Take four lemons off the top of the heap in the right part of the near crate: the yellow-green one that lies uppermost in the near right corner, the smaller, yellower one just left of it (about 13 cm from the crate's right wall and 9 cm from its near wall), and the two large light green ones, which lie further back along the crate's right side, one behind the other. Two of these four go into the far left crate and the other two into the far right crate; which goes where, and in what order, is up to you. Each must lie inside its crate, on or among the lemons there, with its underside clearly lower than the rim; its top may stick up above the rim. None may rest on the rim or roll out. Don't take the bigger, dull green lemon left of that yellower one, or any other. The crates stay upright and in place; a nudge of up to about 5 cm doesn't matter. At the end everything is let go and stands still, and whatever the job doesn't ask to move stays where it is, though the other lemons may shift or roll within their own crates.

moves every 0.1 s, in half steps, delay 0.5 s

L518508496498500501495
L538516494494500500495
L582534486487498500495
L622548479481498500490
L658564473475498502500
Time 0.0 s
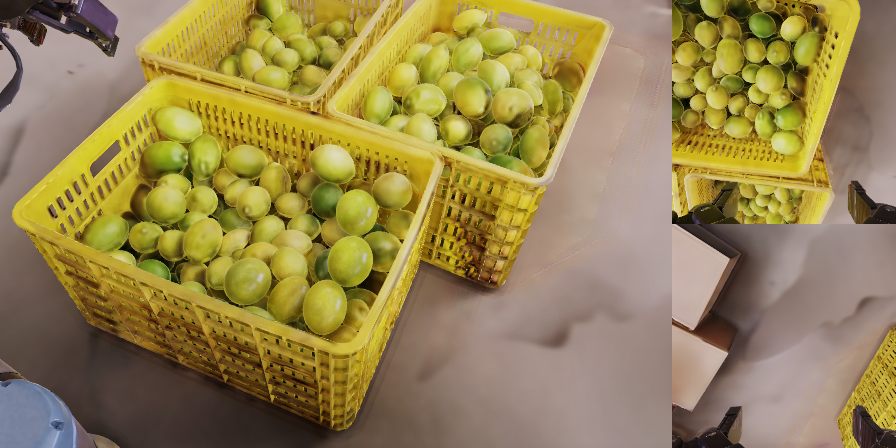C550 R644604341512588546403500525088 L428596400515585550404502526087

L680572470471496501500
L694576468469496502500
L701578465467496502504
L705580464467496502505
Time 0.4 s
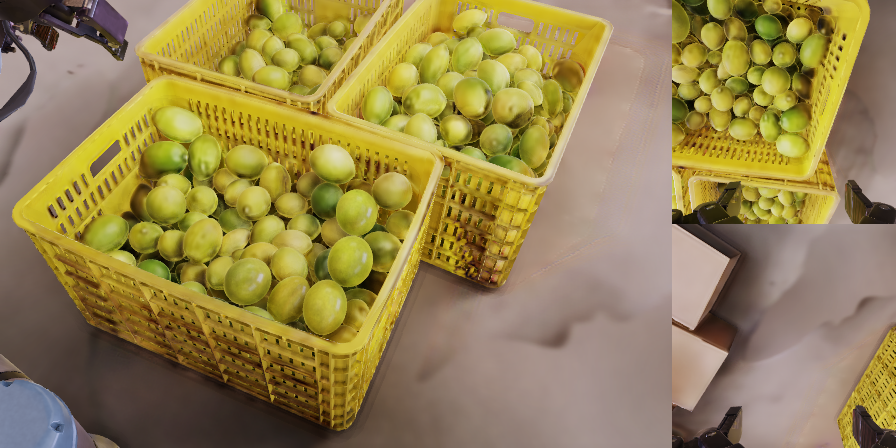C550 R644604341512588546403500525088 L432598399515587548403503526083

L706580462467496502505
L706582462467496502505
L706582462467496502500
L699596466469496502500
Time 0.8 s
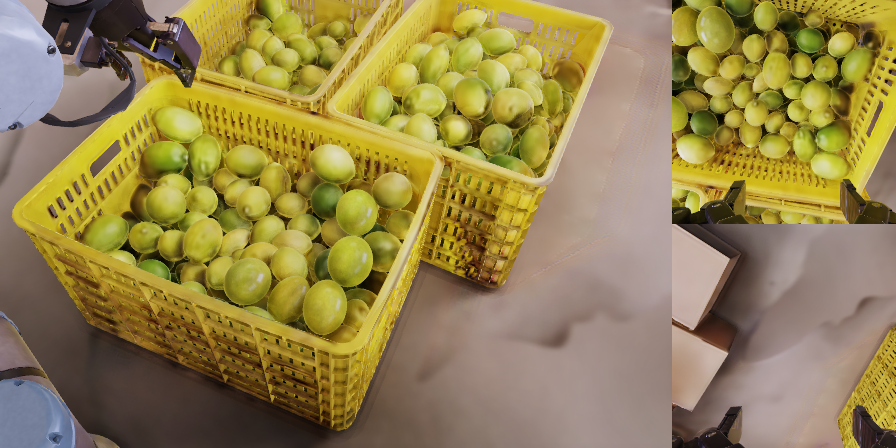C550 R644604341512588546403500525088 L452606396514592538403505524077

L690610469472498503500
L656626476477498501500
L625636482482498502500
L585622489488498502500
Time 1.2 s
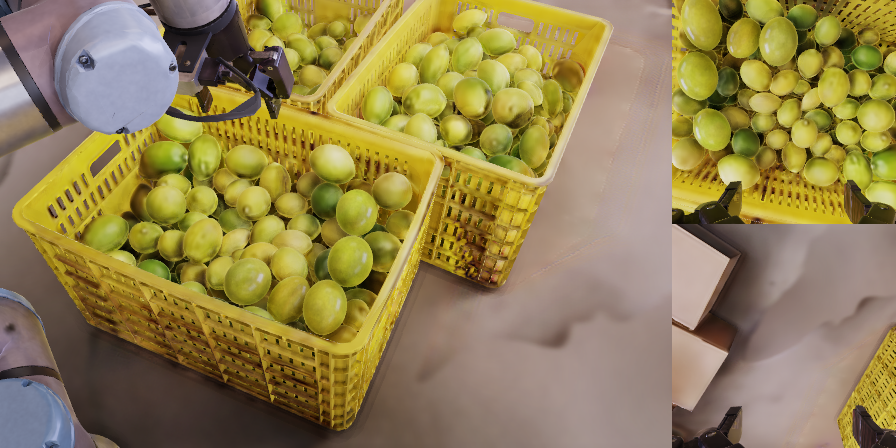C550 R644604341512588546403500525088 L477616392513596525403507522082

L554606493492500501500
L530574496
L516546497
L508526499
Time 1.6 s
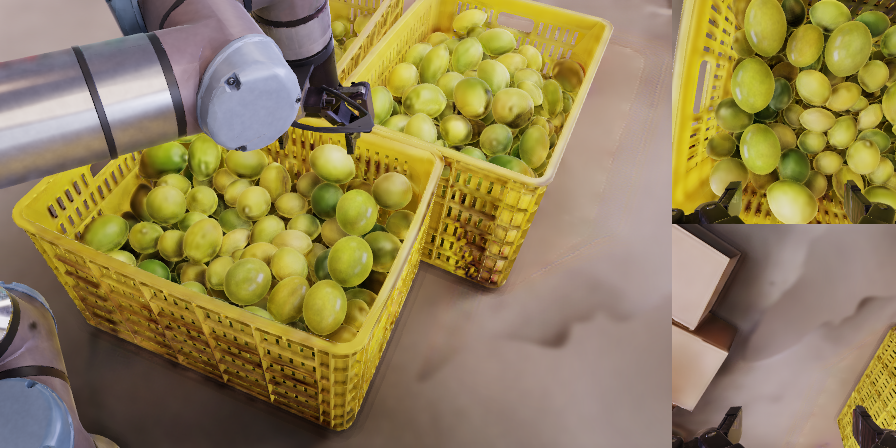C550 R644604341512588546403500525088 L501631388512599512402509519082

L506512498
L504506499
L502504499
hold
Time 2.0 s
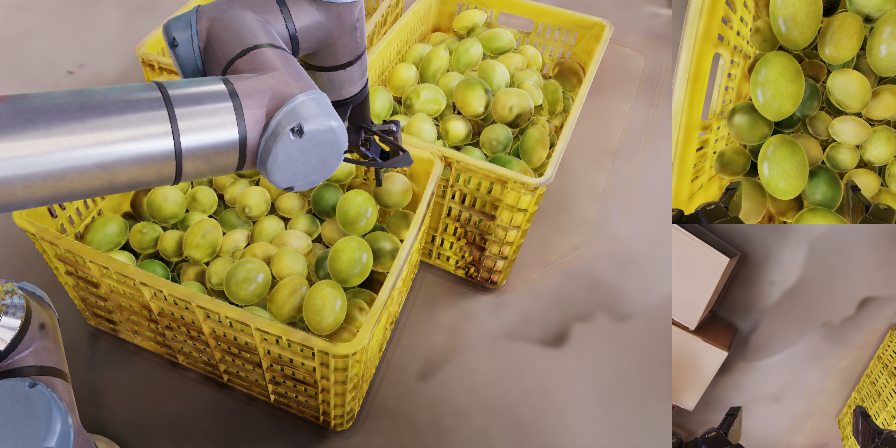C550 R644604341512588546403500525088 L507641387511599509402509519082

hold
hold
hold
hold
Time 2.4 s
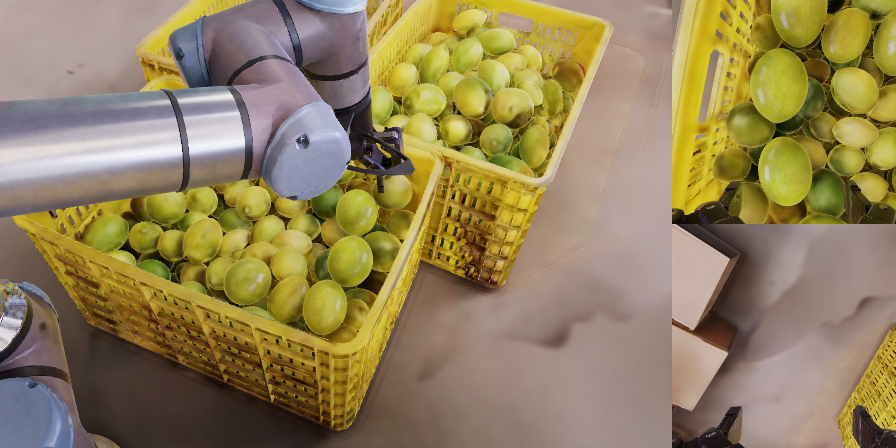C550 R644604341512588546403500525088 L508644387511599509402510519082

L503516501501502502500
L507532502501504504500
L509558503502504506500
L512580504502506506500
L510580505
L508576506
L506562504
L504552505
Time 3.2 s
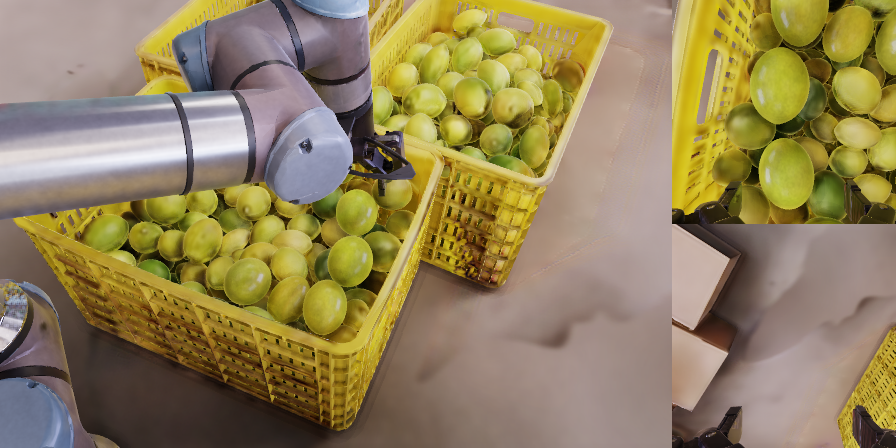C550 R644604341512588546403500525088 L508646387511599509402509520082

L505536503500500500460
L507522502500500500460
L506510500500500500460
L506500500
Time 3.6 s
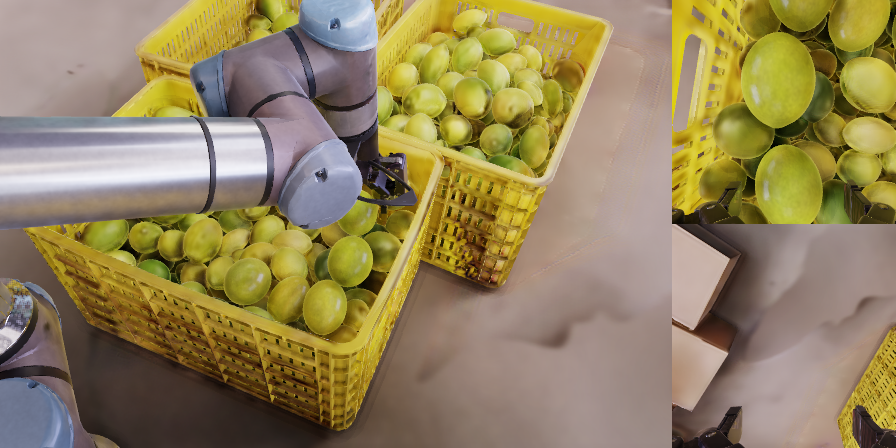C550 R644604341512588546403500525088 L510655388509599509403507522082

L504498499500498500466
L502498499500498500478
L502498499500498500480
L502498499500500500480
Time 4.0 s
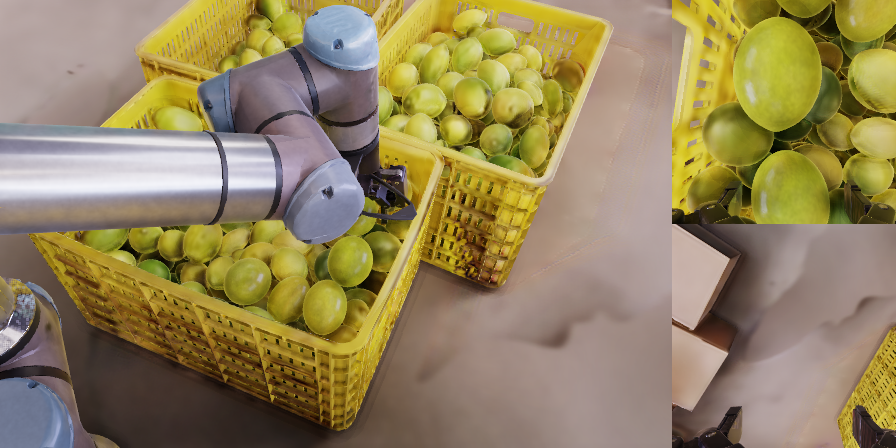C550 R644604341512588546403500525088 L510660388509599509403507522076

L502498499500500500480
L499484498
L499470498
L496440495
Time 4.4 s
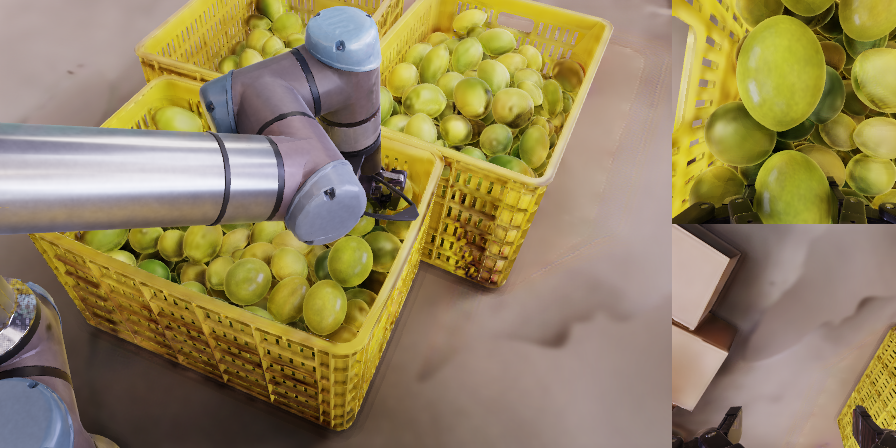C550 R644604341512588546403500525088 L511660388509599509403507522055

L492410494
L492370494
L492336494
L501328508
L507328523501500497490
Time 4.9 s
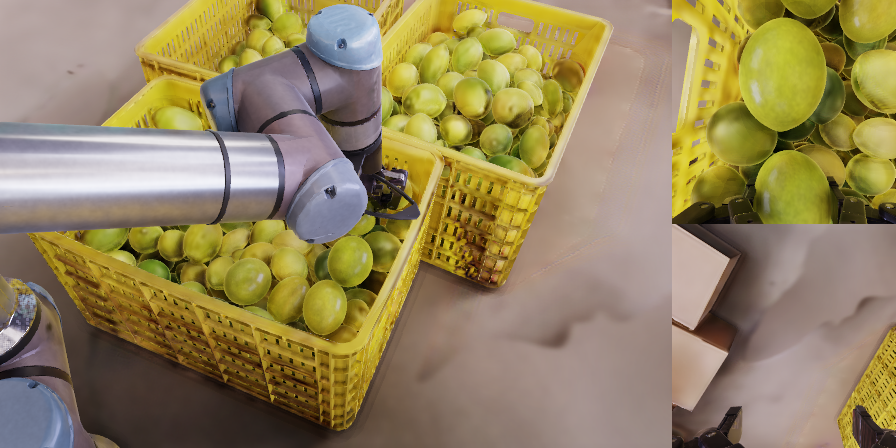C550 R644604341512588546403500525088 L511658388509599509403507522055

L529360564503502495490
L548390602506504492490
L569434639508506491490
L582468665509506489490
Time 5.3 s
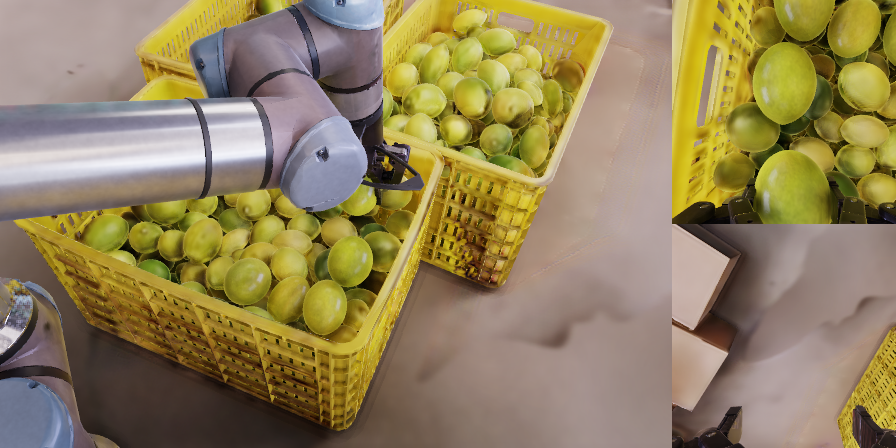C550 R644604341512588546403500525088 L510645387509599509403507522055

L591492681509508489490
L594506690510508486490
L597514693510508486490
L598518695510508486490
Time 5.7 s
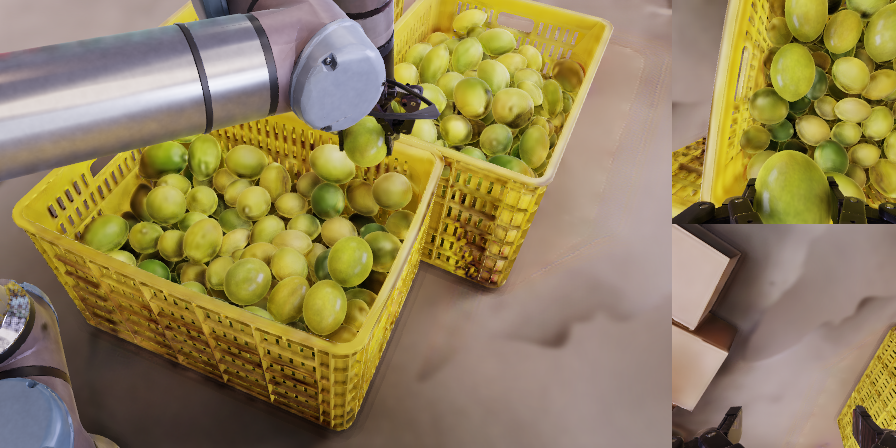C550 R644604341512588546403500525088 L515626395511599510403509523055

L598520697510508486490
L597522698510506486490
L590520683509506489490
L581520669509506489490
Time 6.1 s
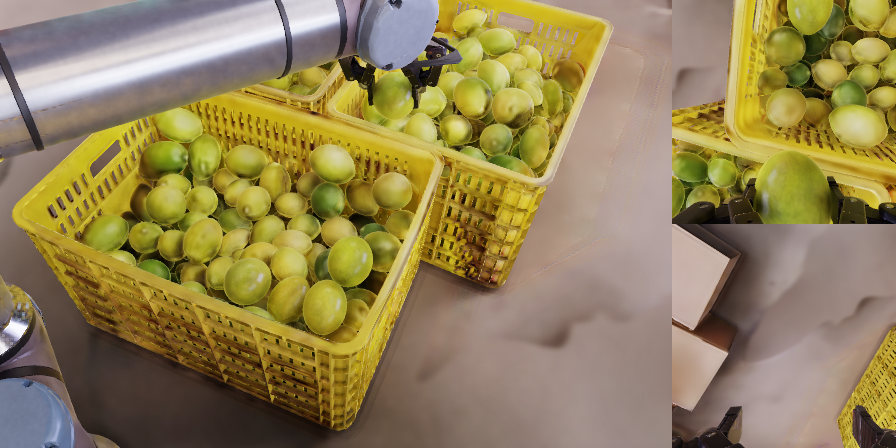C550 R644604341512588546403500525088 L524625414516598513404512526055

L566516636508504491490
L550514608506504494490
L532508572504502494490
L519506544
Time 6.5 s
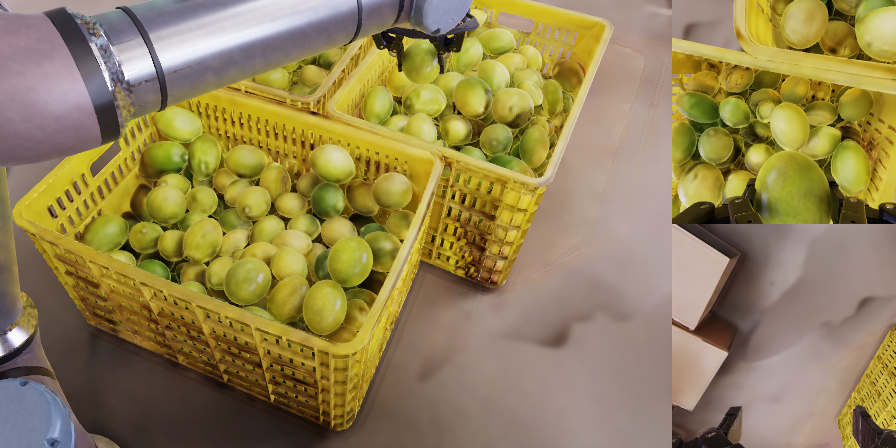C550 R644604341512588546403500525088 L538627440523596517406517530055

L509502527
L502502514
L501500508
L500500506
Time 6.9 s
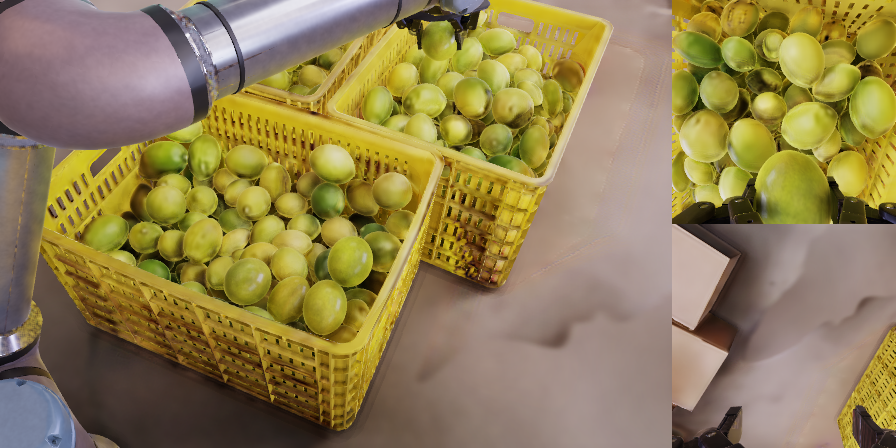C550 R644604341512588546403500525088 L545629454526595519407519532055

L499500504
hold
hold
hold
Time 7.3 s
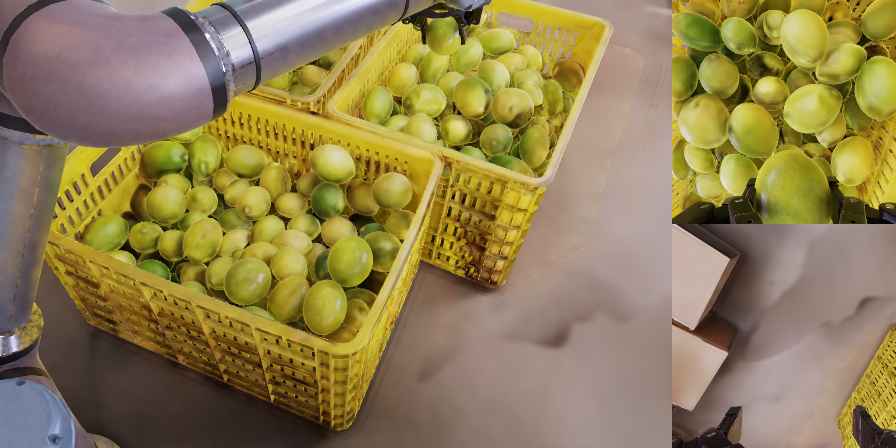C550 R644604341512588546403500525088 L547629458527594519408520533055

hold
hold
L499516498
L499530498500496500490
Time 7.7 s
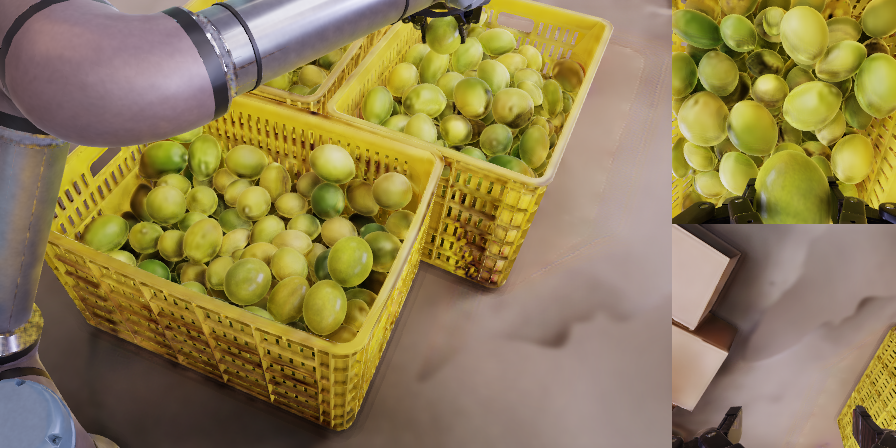C550 R644604341512588546403500525088 L547629458528594520408520533055

L502558499
L504578501499492498490
L509580503500494500490
L513580506
L513566506
L513556506
L510540505500500500523
L507528502500500500523
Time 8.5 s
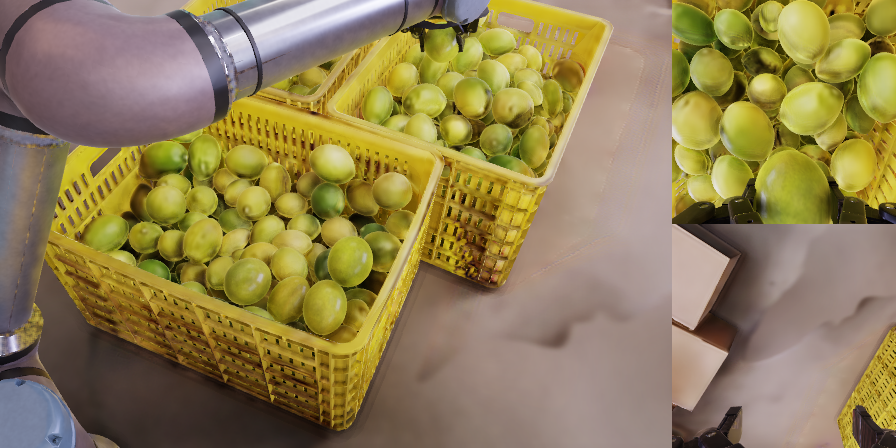C550 R644604341512588546403500525088 L547635459527594520407520531055

L504518501500500500523
L504510499500500500523
L504506499498500501518
L501506497
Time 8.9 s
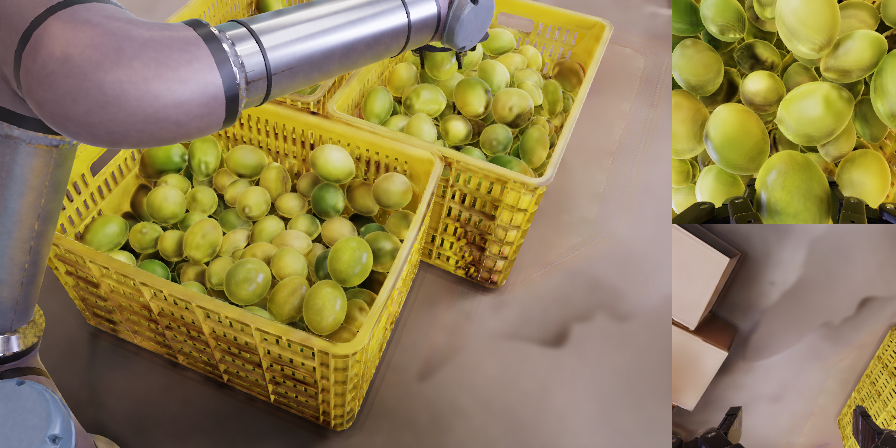C550 R644604341512588546403500525088 L549644460527594521407520530055

L501504497
hold
hold
hold
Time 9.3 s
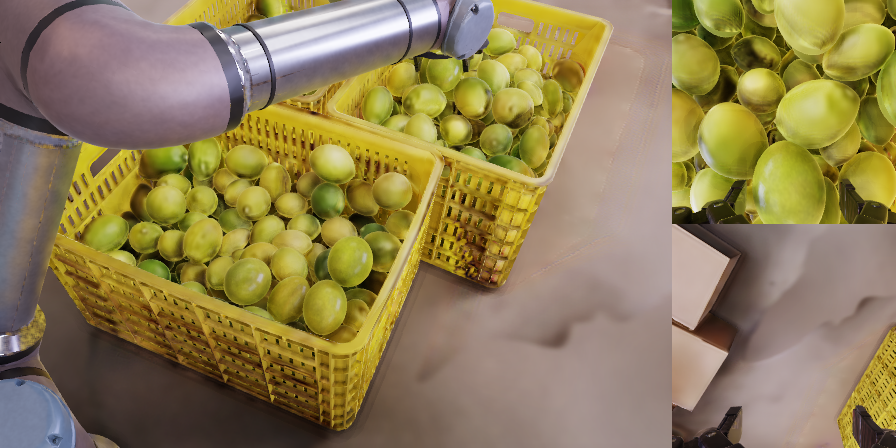C550 R644604341512588546403500525088 L549645460527594521407520530077

L497482499
L494464496
L483432480502504499509
L472404467503508501509
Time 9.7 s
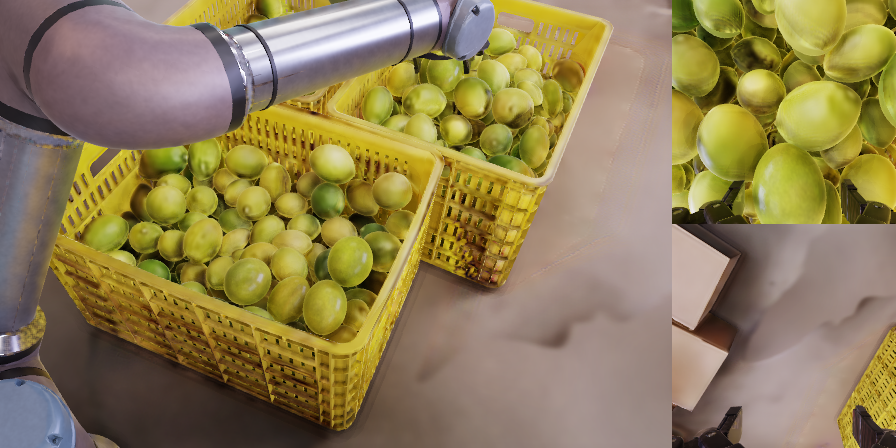C550 R644604341512588546403500525088 L549646460527594520407520530078

L453390427503522503509
L435390391502534508509
L420414354504548511500
L410440328502560514500
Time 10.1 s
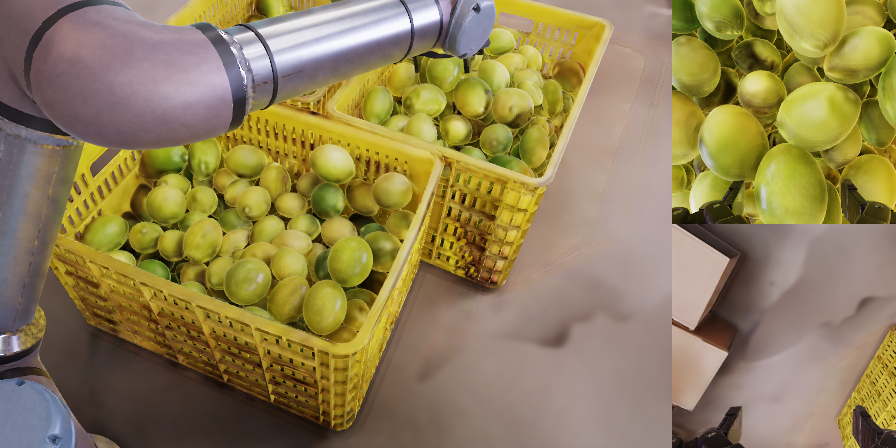C550 R644604341512588546403500525088 L549645459527594519407520530078

L406464310502566514500
L403482300502572514500
L402492297504574513500
L401496295504574511500
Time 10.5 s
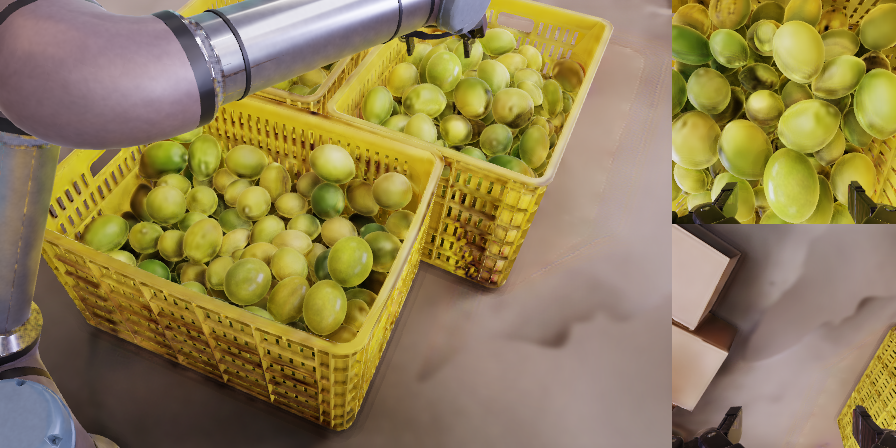C550 R644604341512588546403500525088 L543632450527595518410518539087

L401498295504576511500
L401500295503576510500
L401500295501576508500
L401500295501576508500
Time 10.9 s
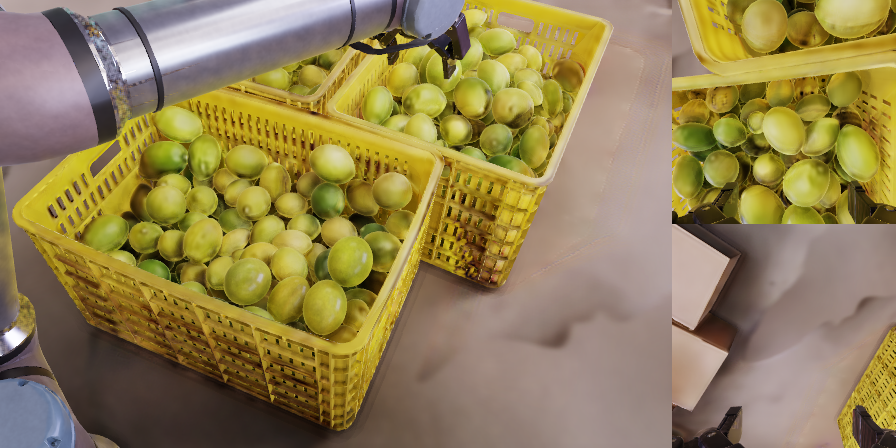C550 R644604341512588546403500525088 L533628427525596511423512563087

L404514298500576506500
L407528301499574504500
L423560330501562502500
L439586360501552502500
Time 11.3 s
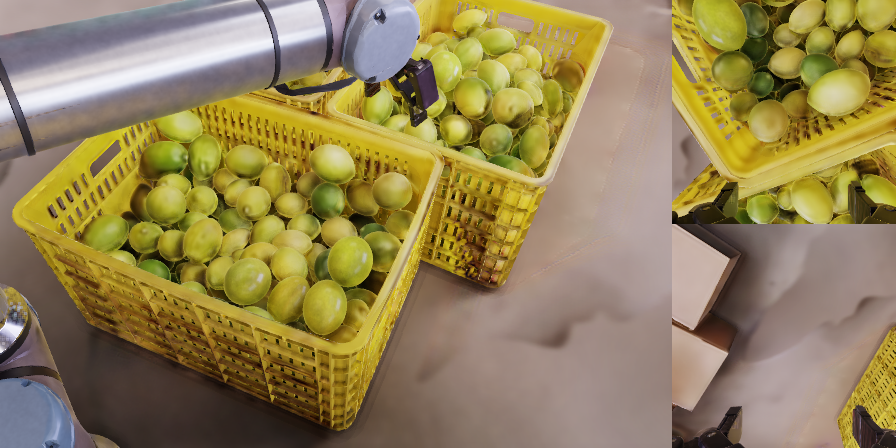C550 R644604341512588546403500525088 L523627405523597506443509581087

L462592403500536500500
L478588440500522500500
L489564466500512500500
L494540483500506500500
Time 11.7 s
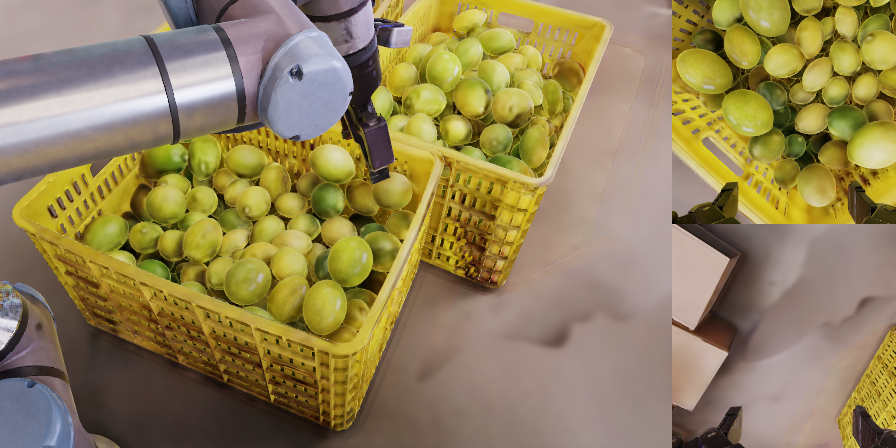C550 R644604341512588546403500525088 L511629381521598499470508595087

L498522492
L499510496
L499504498
hold
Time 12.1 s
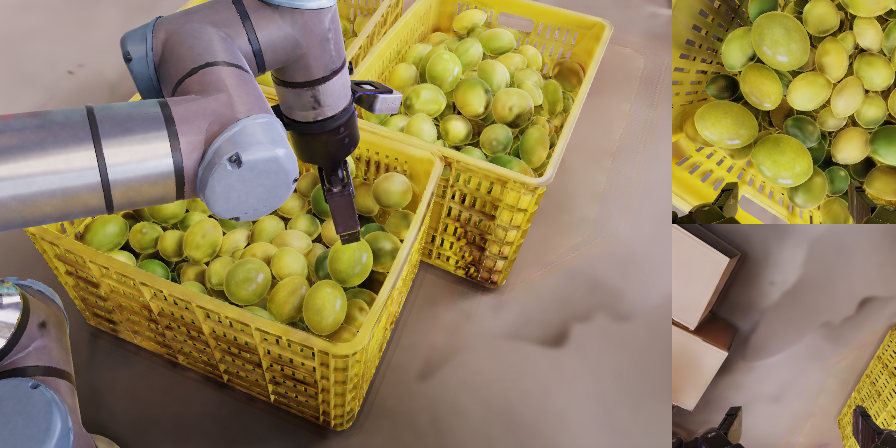C550 R644604341512588546403500525088 L506639367520598495487508599087

hold
hold
hold
hold
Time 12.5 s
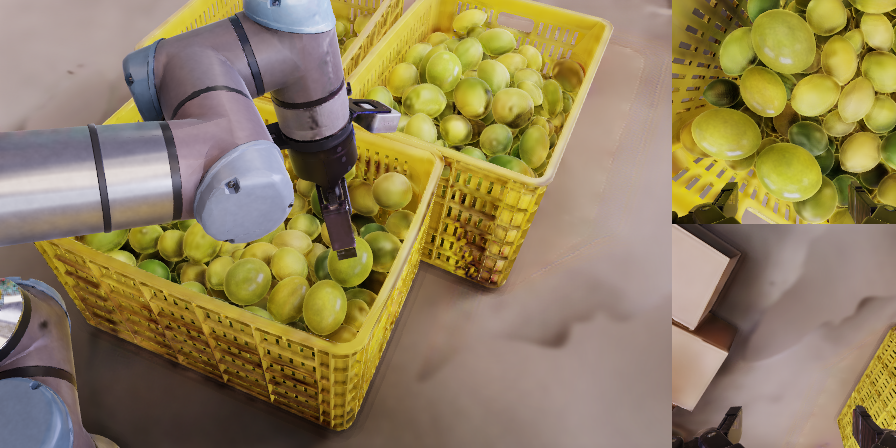C550 R644604341512588546403500525088 L506643365519598494489508599087

hold
L504516499501500497500
L507534496501502496500
L513562494
L518584492503502495500
L518586492
L518580492
L515568495
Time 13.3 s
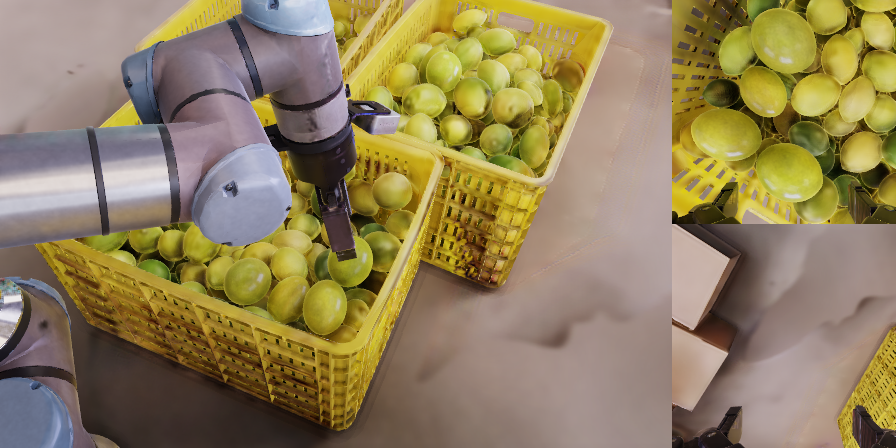C550 R644604341512588546403500525088 L506643365520598495489508599087

L511556496
L508540498500500500461
L504526499500500500461
L502512499498500501461
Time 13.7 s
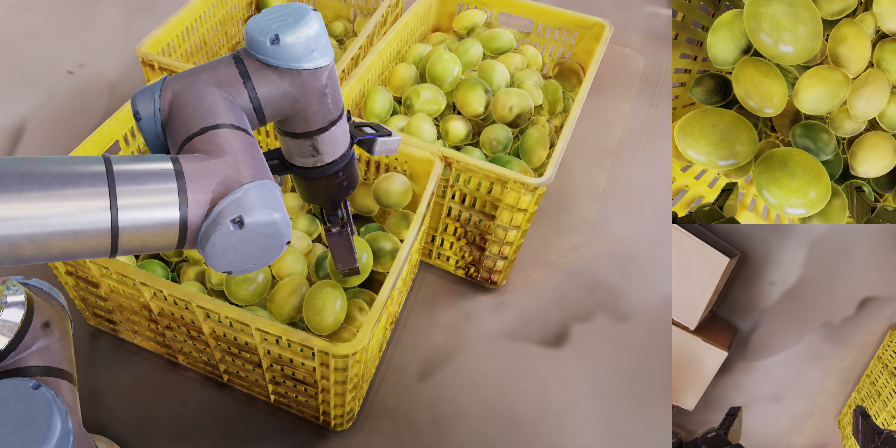C550 R644604341512588546403500525088 L507651364522597495490507599087

L500502500
L500500500498500501473
L497500499498500501482
L498500501500500500482
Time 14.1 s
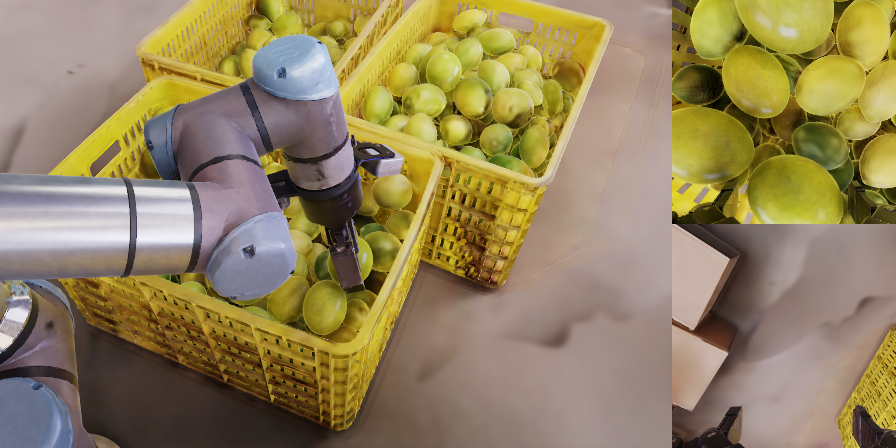C550 R644604341512588546403500525088 L509659364523597496491507599087

L500500500500500500482
L500500500
L496486501
L492470502
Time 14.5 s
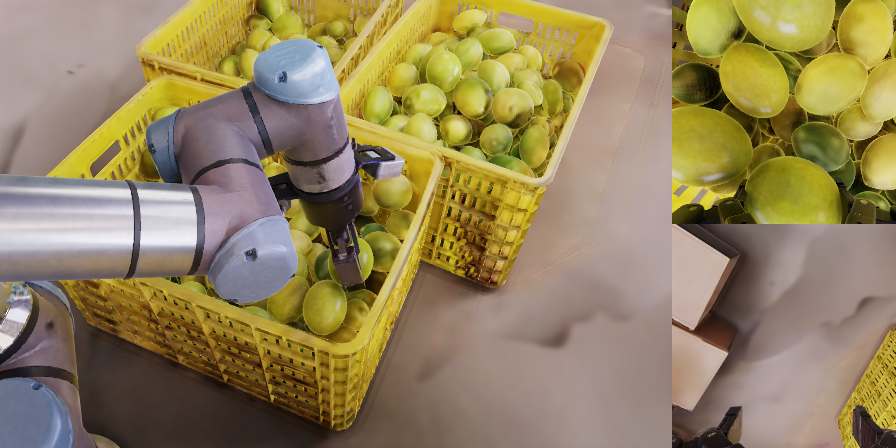C550 R644604341512588546403500525088 L509659364523597496491507599066

L484432503
L478398505
L483354506
L487320504
L506322525
L525332544501498502490
L558374588503496501490
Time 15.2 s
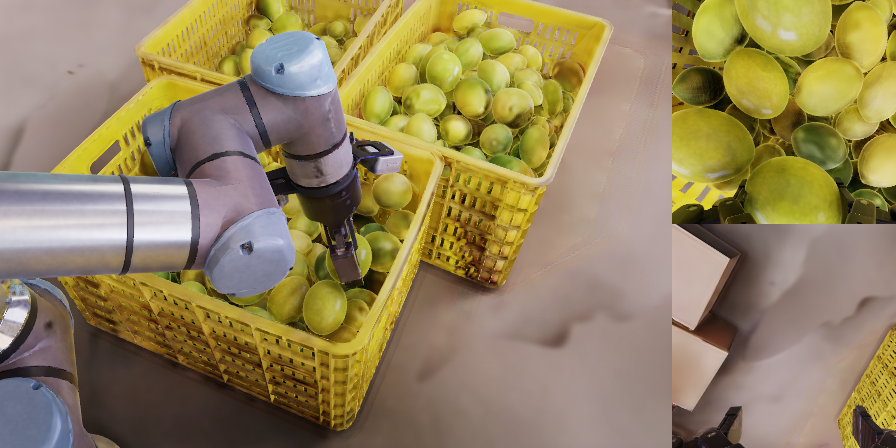C550 R644604341512588546403500525088 L508654364523597495491507599066

L587416625503494503490
L613456657505494503490
L625486676505492503490
L633506688505492503490
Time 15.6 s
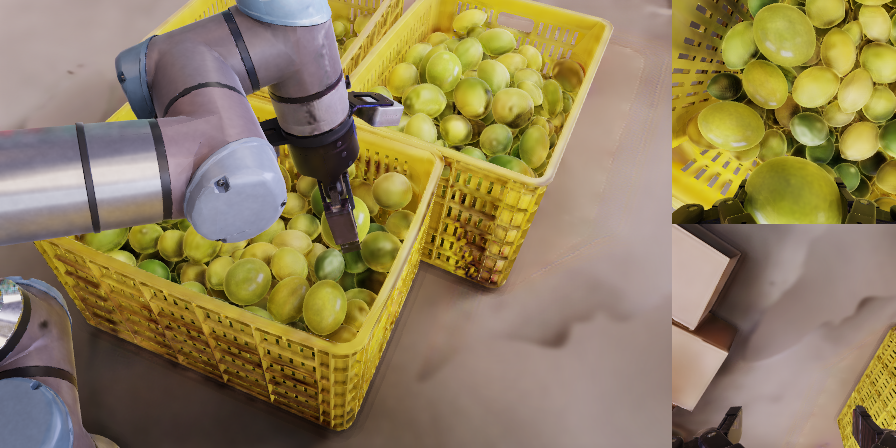C550 R644604341512588546403500525088 L507637365523597496491507599066

L636518691505492503490
L640524694505492503490
L640526694505492503490
L630526685505494503490
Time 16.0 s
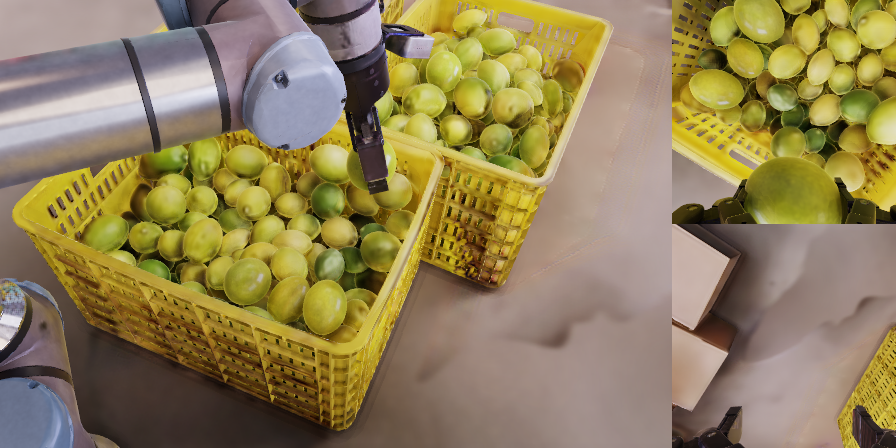C550 R644604341512588546403500525088 L516624378522597497489505599066

L622526673505494503490
L599522642503496503490
L579518613
L552514575
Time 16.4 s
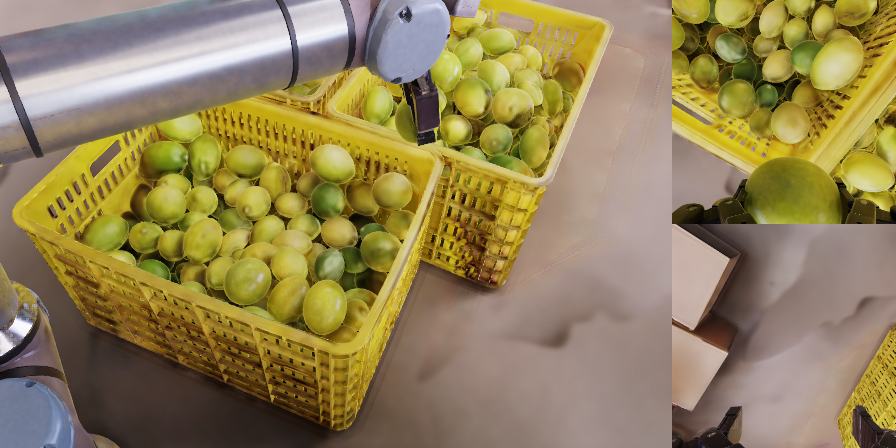C550 R644604341512588546403500525088 L533625400521598500486503599066

L530510547
L515506527
L506504513
L502504506
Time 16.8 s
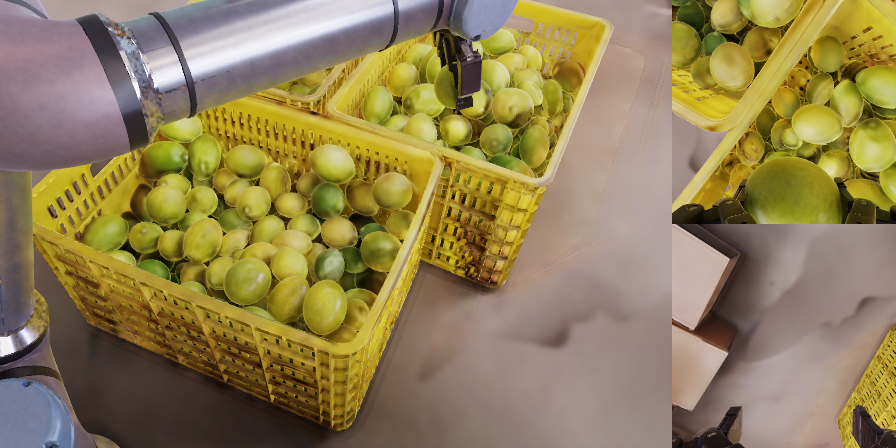C550 R644604341512588546403500525088 L548628421520598502483501599066

hold
hold
L499500496
L499498496
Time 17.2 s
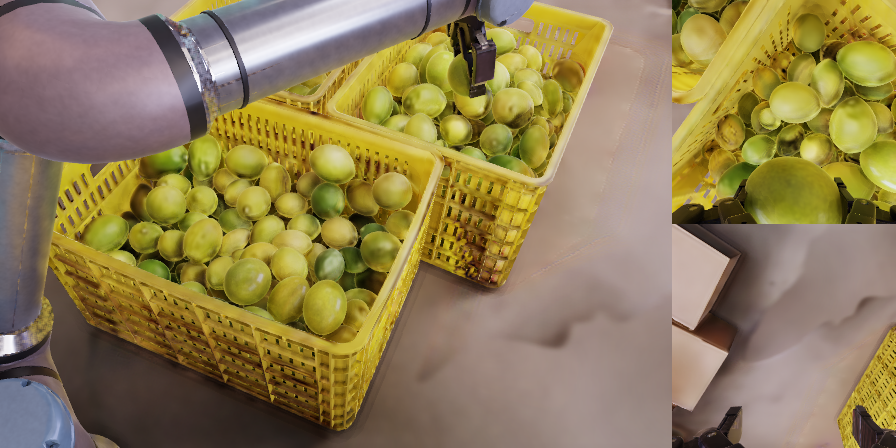C550 R644604341512588546403500525088 L553629428520598503483501598066

L499498496
L499496496
L499496496
L501496497
hold
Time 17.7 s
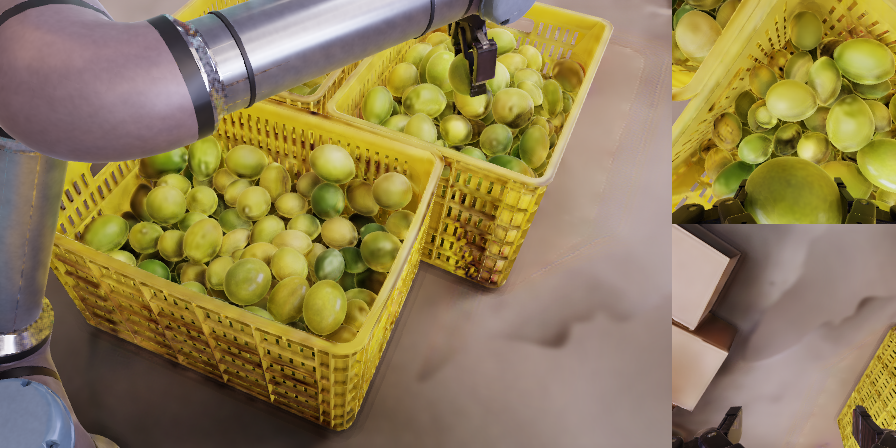C550 R644604341512588546403500525088 L553630429519598503483501598066

hold
hold
hold
L501522502
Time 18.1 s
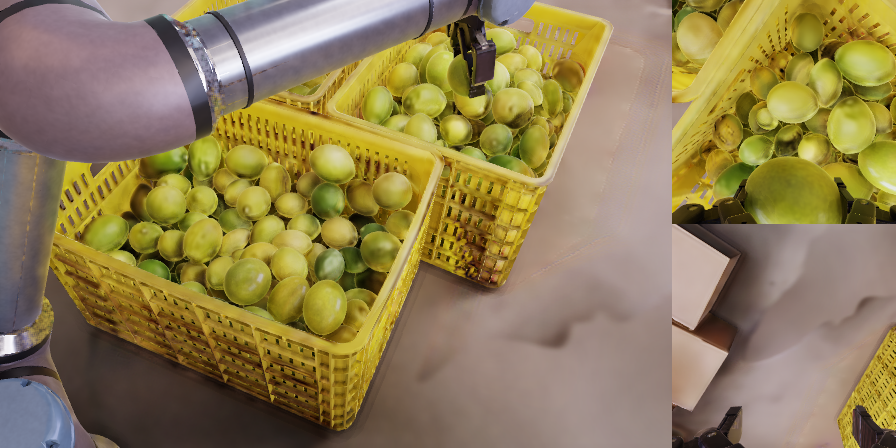C550 R644604341512588546403500525088 L553630429519598502483501598066

L499544503503502501490
L499578503503506501490
L498606501503508503490
L503616501503508501490
L507618502503506501490
L509604501
L509586501
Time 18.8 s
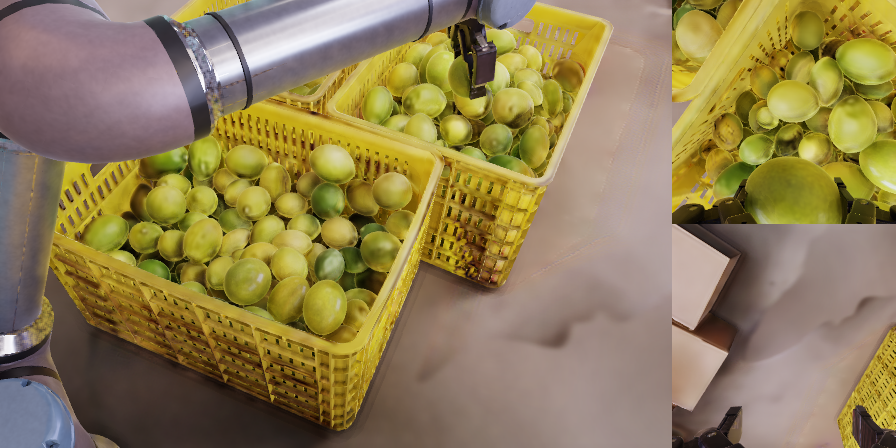C550 R644604341512588546403500525088 L553631429520598503483501598065

L506562500501502502522
L504542501501500502522
L502528499501500502522
L500518500498500501522
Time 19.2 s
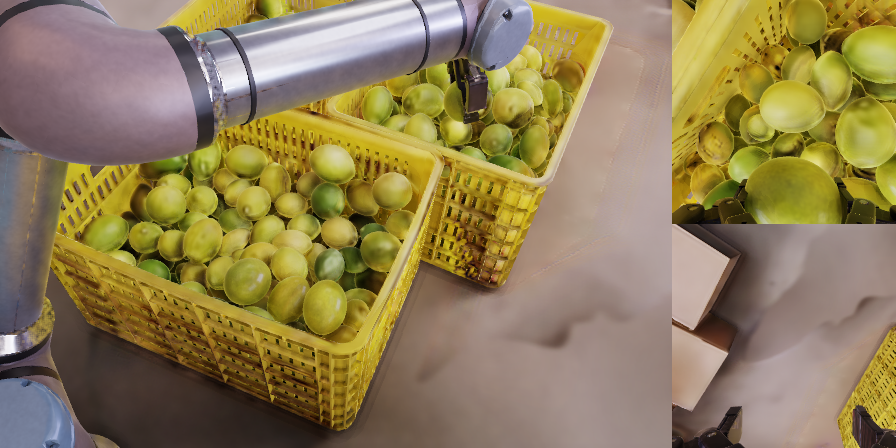C550 R644604341512588546403500525088 L553643429519598504486499599065

L500512500498500501516
L500510500
L498508501
L498506501
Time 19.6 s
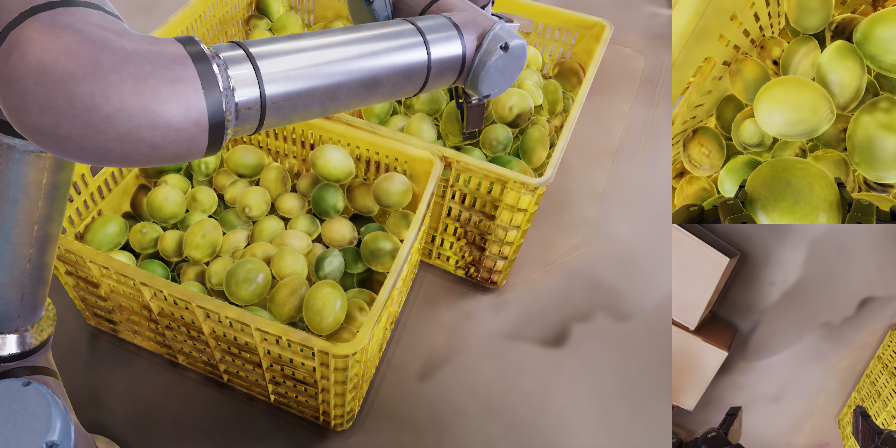C550 R644604341512588546403500525088 L554651429519598504486498599068

L498504501
hold
hold
hold
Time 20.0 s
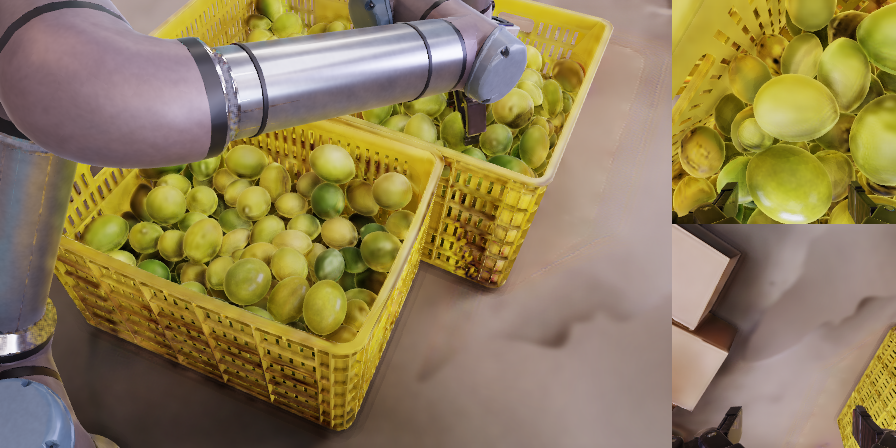C550 R644604341512588546403500525088 L555652429519598504486499599087

L497482499
L496464499
L492424496
L488388496
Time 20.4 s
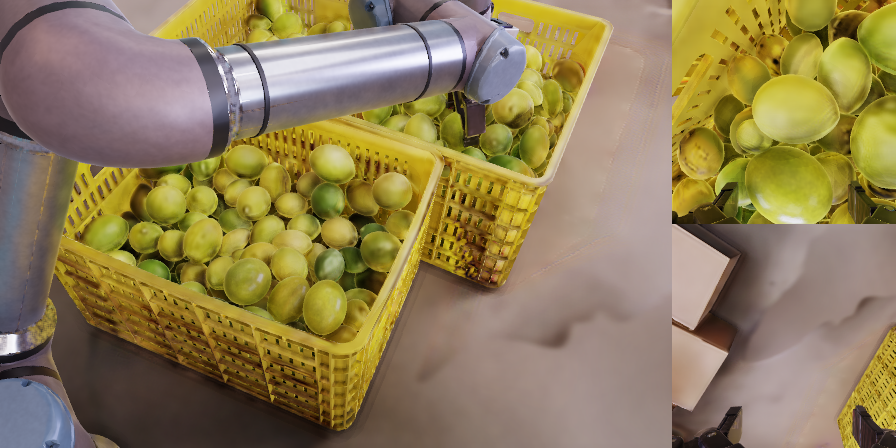C550 R644604341512588546403500525088 L554653429519598503486499599087

L467364471495484497483
L447352448491472497483
L419374409480448496483
L396400376473432496490
L381434350468418498495
L371462332462410500500
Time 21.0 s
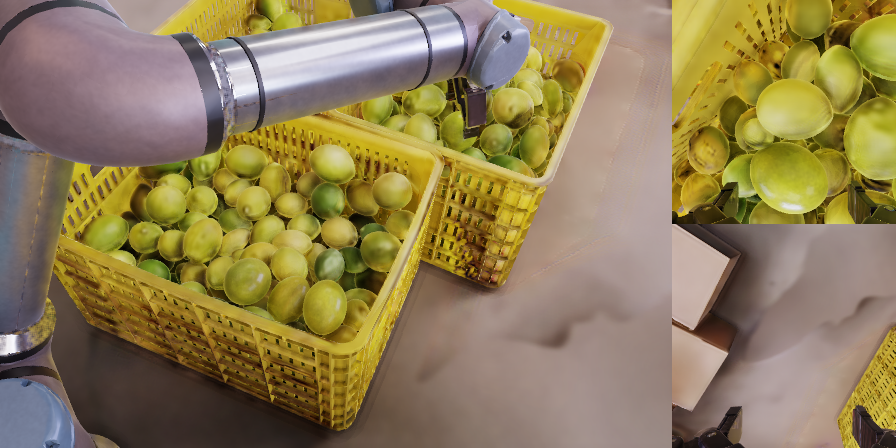C550 R644604341512588546403500525088 L553646428518598503486499599087

L367478325460404500500
L363488320459402503500
L362494318458402506500
L362496318458402506500
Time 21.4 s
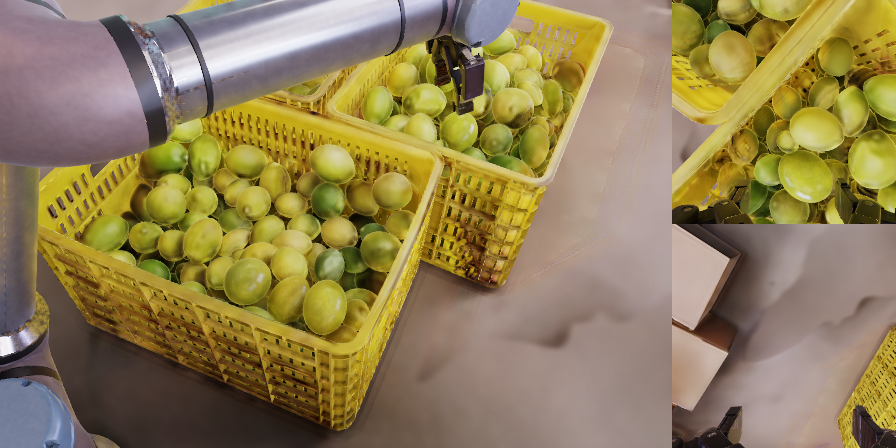C550 R644604341512588546403500525088 L543630417520598499465508593070

L362498318456402508500
L360500319455402511500
L362510318454402513500
L367520319454404515500
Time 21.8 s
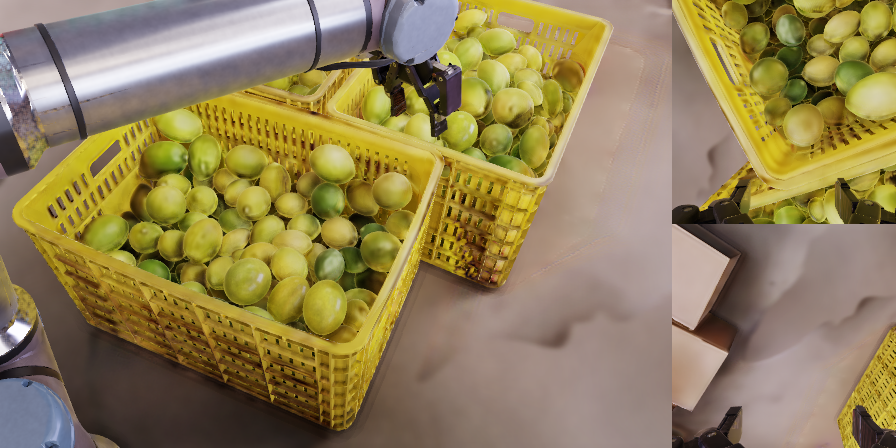C550 R644604341512588546403500525088 L527627397521597491431522569070

L388546339461418515500
L410570359467432515500
L441578397476452510500
L466578429485470507500
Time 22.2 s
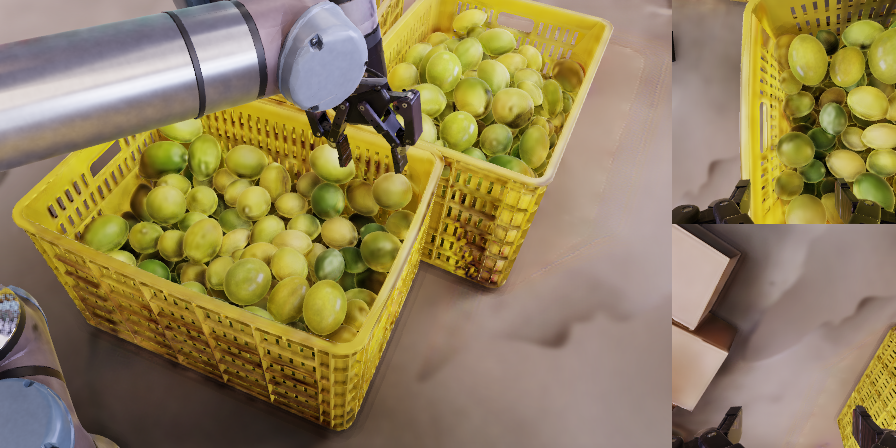C550 R644604341512588546403500525088 L513627378523596483411528537070

L484558457492482502500
L494538477496492501500
L498520488
L500508494
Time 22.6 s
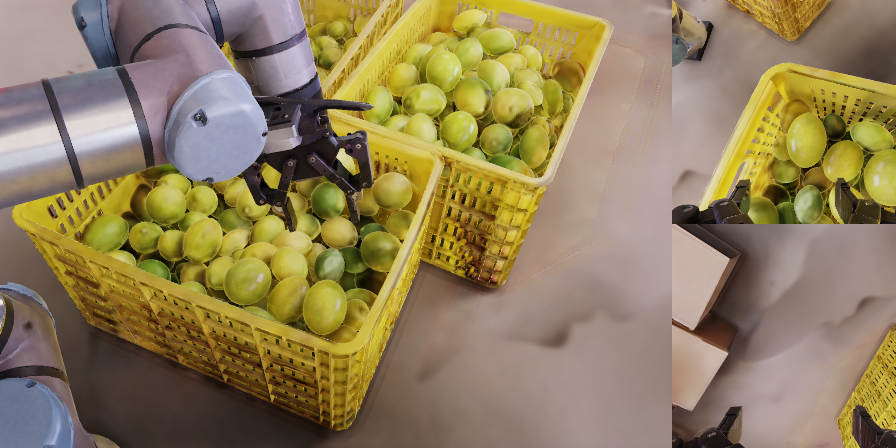C550 R644604341512588546403500525088 L498632358525594475403525498070

L501502497
hold
hold
hold
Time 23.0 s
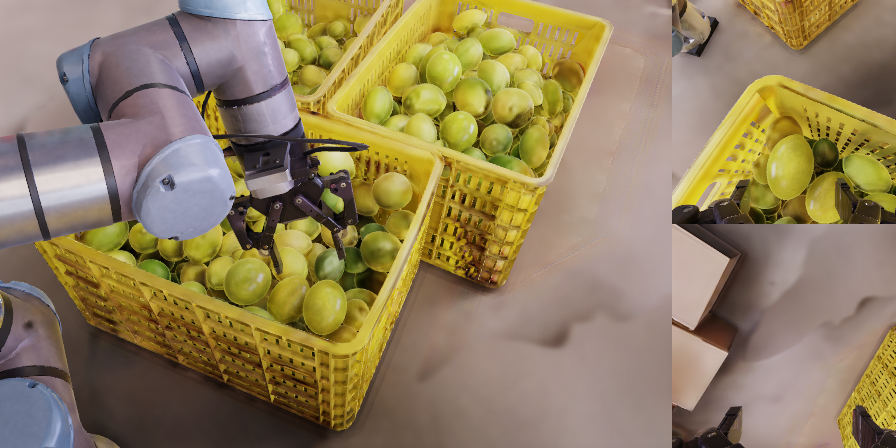C550 R644604341512588546403500525088 L495640351525593473403522488070

L504514492508498499500
L508530485518496496500
L516556478524496496500
L521576474526496496500
L522578478520498498500
L522574482514498498500
